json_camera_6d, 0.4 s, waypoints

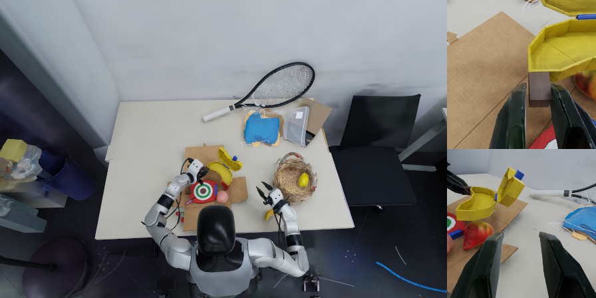R 164 165 1101, -63 -66 41, 77 -59 24, 28. L -84 98 1193, 60 -29 74, 72 59 -35, 16. Camera 1174, -1 -50 -86
{"right": {"position": [0.164, 0.165, 1.101], "rotation": [-0.087, -0.466, -0.880, 0.770, -0.592, 0.238], "gripper": 0.028}, "left": {"position": [-0.084, 0.098, 1.193], "rotation": [0.336, -0.751, -0.568, 0.725, 0.591, -0.353], "gripper": 0.016}}

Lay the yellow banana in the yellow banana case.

{"right": {"position": [0.231, 0.210, 1.097], "rotation": [-0.228, -0.519, -0.824, 0.697, -0.678, 0.234], "gripper": 0.040}, "left": {"position": [-0.084, 0.098, 1.193], "rotation": [0.336, -0.751, -0.568, 0.724, 0.592, -0.354], "gripper": 0.000}}
